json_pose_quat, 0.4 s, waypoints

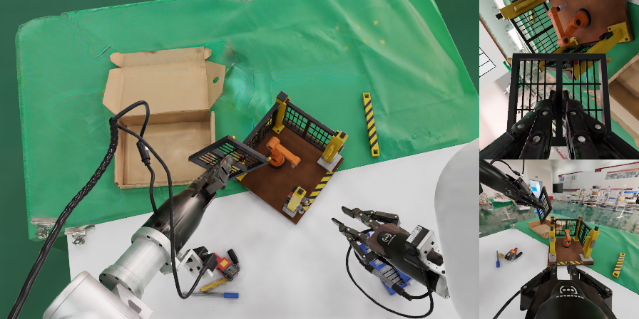R 285 -65 107, 64 51 -57, 63 -78 0, 28. L 409 174 225, 68 -54 -50, 1 69 -73, 8. Camera 148 184 988, 33 -5 -94, -15 -99 0
{"right": {"position": [0.285, -0.065, 0.107], "rotation": [0.152, -0.836, -0.297, -0.435], "gripper": 0.028}, "left": {"position": [0.409, 0.174, 0.225], "rotation": [0.335, -0.140, 0.855, -0.370], "gripper": 0.008}}

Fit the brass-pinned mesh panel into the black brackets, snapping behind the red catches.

{"left": {"position": [0.396, 0.159, 0.208], "rotation": [0.398, -0.006, 0.849, -0.347], "gripper": 0.000}}
